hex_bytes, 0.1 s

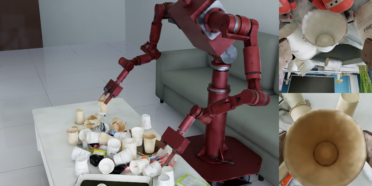R -235 797 2040, -61 74 -29, -44 0 90, 72. L 117 862 1434, -58 76 -30, 50 4 -87, 74. Camera 955, 0 34 94, 100 0 0

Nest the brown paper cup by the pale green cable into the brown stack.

7FB8028048008008000CF800800800800800800000
